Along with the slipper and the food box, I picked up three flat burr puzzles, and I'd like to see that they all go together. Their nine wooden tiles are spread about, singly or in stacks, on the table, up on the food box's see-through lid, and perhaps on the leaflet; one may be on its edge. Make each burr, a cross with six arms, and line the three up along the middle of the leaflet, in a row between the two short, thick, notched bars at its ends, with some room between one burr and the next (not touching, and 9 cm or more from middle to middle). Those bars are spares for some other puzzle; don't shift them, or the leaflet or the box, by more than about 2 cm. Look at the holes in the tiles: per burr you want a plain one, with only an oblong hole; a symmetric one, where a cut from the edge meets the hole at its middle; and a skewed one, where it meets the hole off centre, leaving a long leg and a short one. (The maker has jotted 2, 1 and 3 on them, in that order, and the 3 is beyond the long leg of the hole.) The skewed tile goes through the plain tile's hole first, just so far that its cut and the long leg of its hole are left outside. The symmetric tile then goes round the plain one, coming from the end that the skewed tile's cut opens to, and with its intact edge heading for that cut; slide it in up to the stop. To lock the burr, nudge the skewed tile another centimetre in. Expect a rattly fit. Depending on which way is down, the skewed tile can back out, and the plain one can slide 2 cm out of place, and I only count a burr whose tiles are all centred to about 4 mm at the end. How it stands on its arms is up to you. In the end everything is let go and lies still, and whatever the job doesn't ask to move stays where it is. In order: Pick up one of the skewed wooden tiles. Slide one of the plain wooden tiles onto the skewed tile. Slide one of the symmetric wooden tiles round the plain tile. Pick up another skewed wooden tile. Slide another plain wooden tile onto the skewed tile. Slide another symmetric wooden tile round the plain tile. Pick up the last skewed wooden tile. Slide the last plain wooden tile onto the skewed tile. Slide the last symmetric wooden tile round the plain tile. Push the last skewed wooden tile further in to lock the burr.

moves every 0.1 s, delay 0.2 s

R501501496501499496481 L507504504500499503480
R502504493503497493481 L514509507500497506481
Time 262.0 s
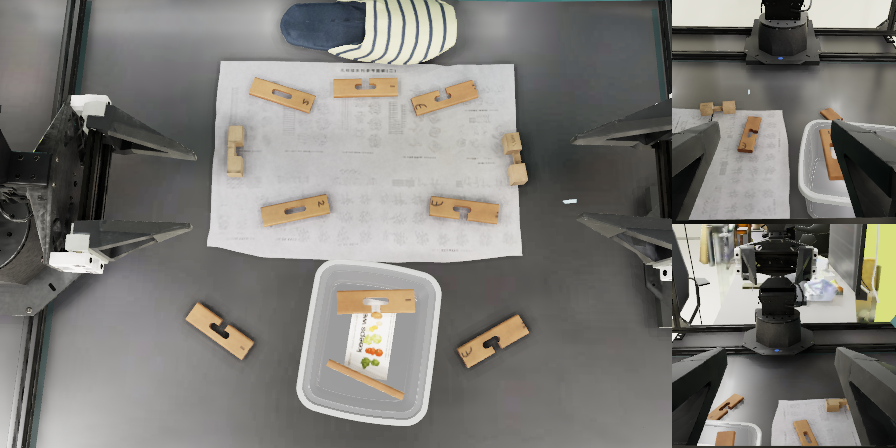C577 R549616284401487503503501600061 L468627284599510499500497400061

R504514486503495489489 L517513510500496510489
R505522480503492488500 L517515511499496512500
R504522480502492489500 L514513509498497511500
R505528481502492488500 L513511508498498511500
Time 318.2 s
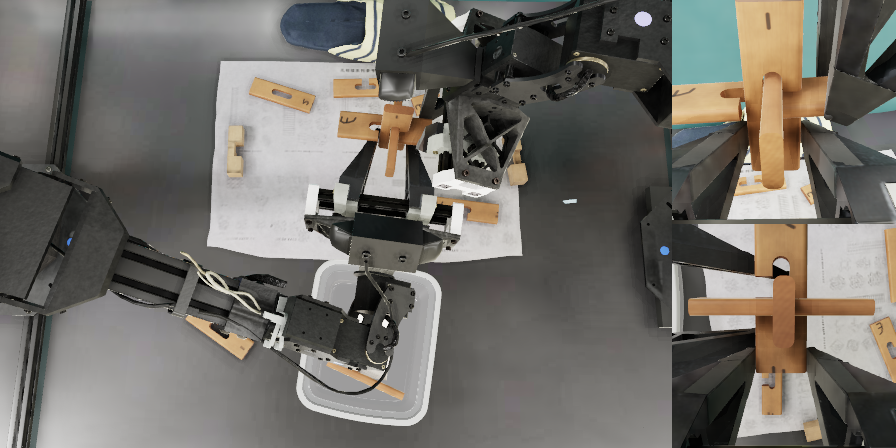C577 R520639303459591504513501599027 L514645306513503599599500487027

L500501508
L500500508
L500500507
L500500507
R500500497 L500500505
R500501497 L500501504
R499501497 L500501504
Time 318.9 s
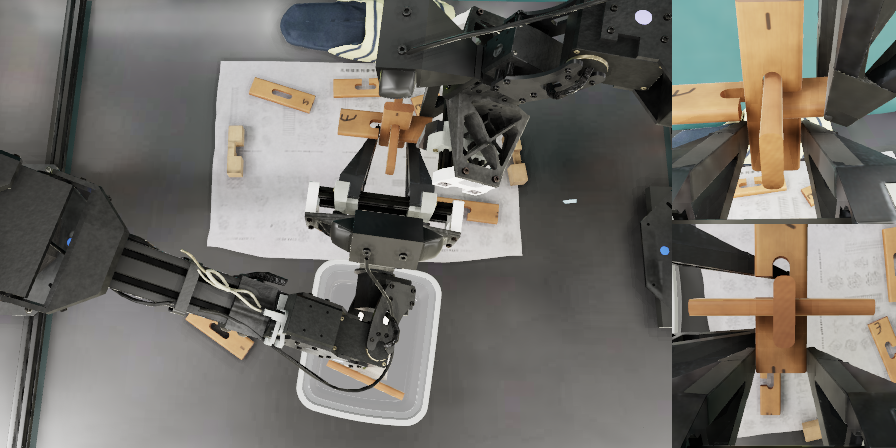C577 R520639303459591505513501599027 L514645306512503599599500488027

R500501497 L500500504
R500500497 L499500504
R500500497 L498500504
R500501497 L496500503
R499500496 L494501502
R500501496 L492501500
R501501496 L492502498
R501501497 L490501496
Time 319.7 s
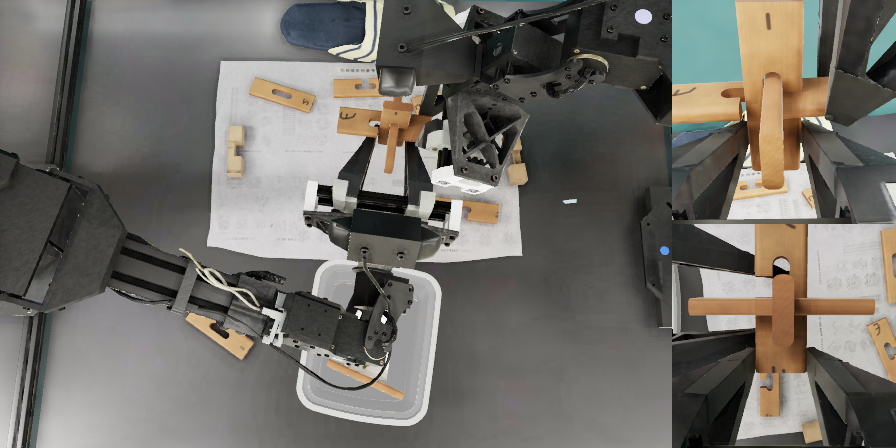C577 R520639304458591505514501599027 L514645307513503599599500487027

R501501496 L490500495
R501501497 L492500495
R501501498 L494500494
R501501498 L498500494
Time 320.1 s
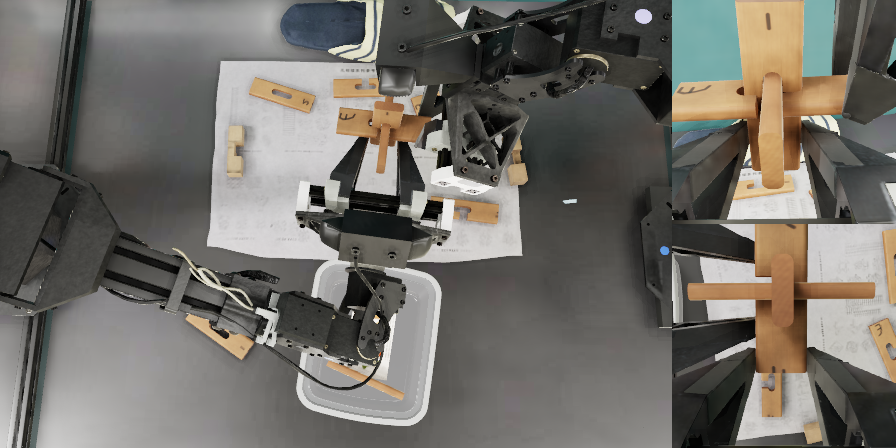C577 R520639303458591504513502599027 L512645307512503599599500488027

L501500494
L501500495
L500500495
L500501495
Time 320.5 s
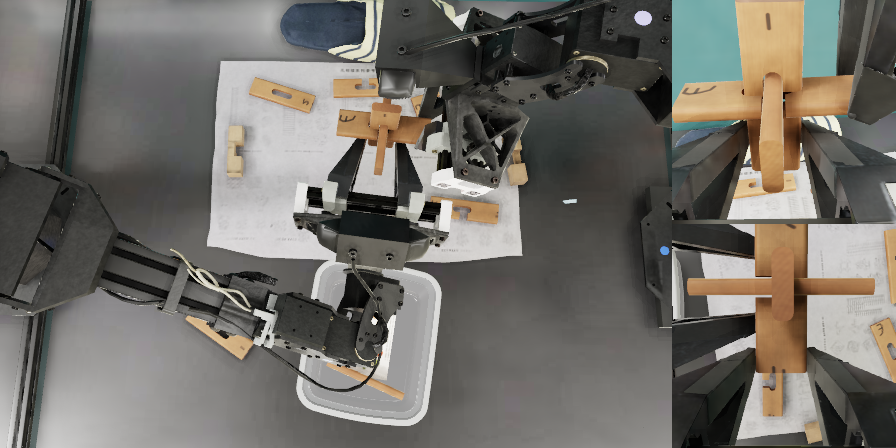C577 R520639303458591504513502599027 L512645306512503599599500488027

L501500495
L500500495
L500501496
L501500495
L501501497
L501501498
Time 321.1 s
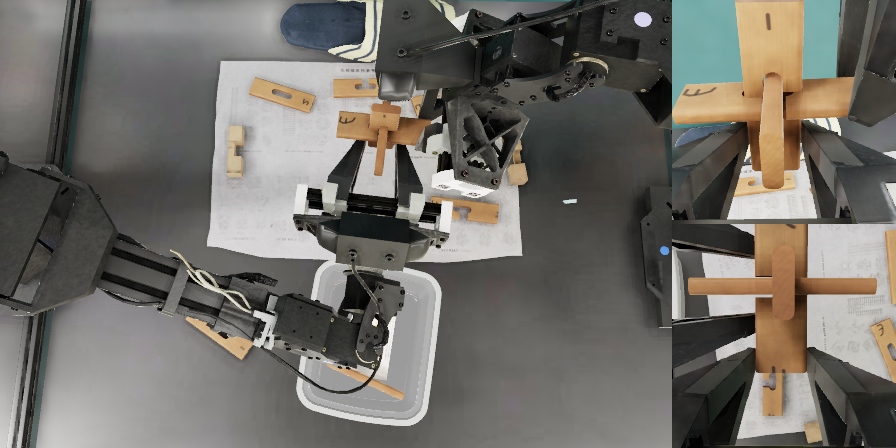C577 R520639303458591504512501599027 L512645306512503599599500488027

L501501498
L500501498
hold
hold
hold
R500499502
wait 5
L500500500500501500515
L500500500500501500515
L500499500501501500512
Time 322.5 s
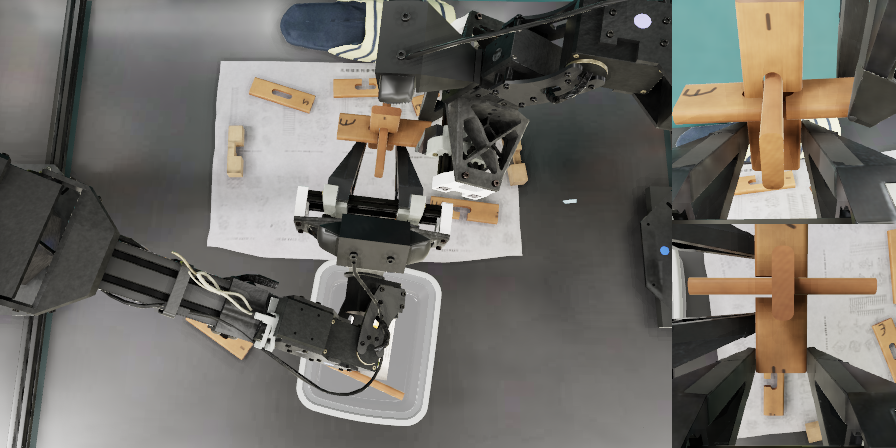C577 R520640302458591504512502599027 L512645306512503599599500488028

hold
hold
hold
L499501495
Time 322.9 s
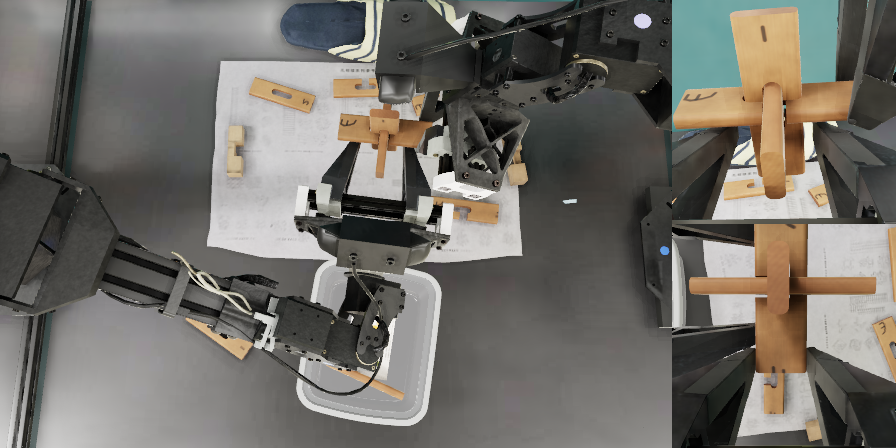C577 R520640302459591504512502599027 L512645306512502599599500488040

L498501490
L497500481
L496498472
L497499463
